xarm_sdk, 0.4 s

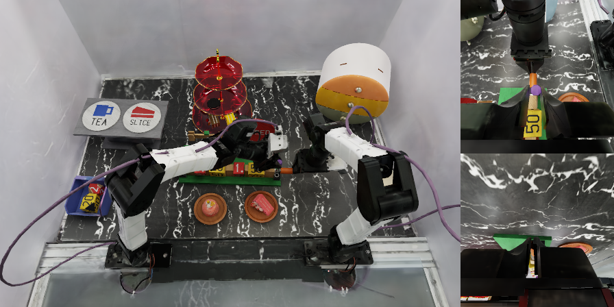R 266 -209 44, 5 5 -100, -100 6 -5, 5. L 251 -136 127, -1 -91 -42, -100 4 -5, 17. Camera -189 3 940, 51 1 -86, -1 -100 -2
right.set_servo_cartesian([266.1, -208.6, 44.5, -177.4, 3.0, -93.1])
right.set_gripper_position(48)
left.set_servo_cartesian([250.6, -136.1, 127.2, -172.9, -64.9, -98.5])
left.set_gripper_position(150)

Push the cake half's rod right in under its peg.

right.set_servo_cartesian([265.7, -222.1, 46.7, -177.7, 3.1, -93.1])
right.set_gripper_position(37)
left.set_servo_cartesian([251.5, -138.3, 117.1, -175.1, -64.2, -96.5])
left.set_gripper_position(6)
